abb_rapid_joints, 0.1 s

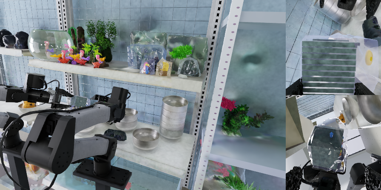R joints -4 27 16 -16 -70 86, 165 -80 191, 37 92 -16, -40 0 -92, 73. L joints -28 31 15 0 30 67, 187 33 191, 50 -84 -23, -54 -10 -84, 46. Camera -476 -515 507, 91 27 -31, 30 -95 5
T_ROB_R: MoveAbsJ [-3.5,26.7,15.8,-15.7,-69.8,86.0], vmax, fine, tool0;
T_ROB_R: g_MoveTo 72.6;
T_ROB_L: MoveAbsJ [-27.8,30.7,15.4,0.5,29.9,66.7], vmax, fine, tool0;
T_ROB_L: g_MoveTo 45.8;

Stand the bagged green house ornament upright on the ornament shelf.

T_ROB_R: MoveAbsJ [-3.5,26.6,16.0,-14.9,-69.8,86.4], vmax, fine, tool0;
T_ROB_R: g_MoveTo 73.7;
T_ROB_L: MoveAbsJ [-26.1,30.9,13.4,3.2,38.1,78.1], vmax, fine, tool0;
T_ROB_L: g_MoveTo 0.0;
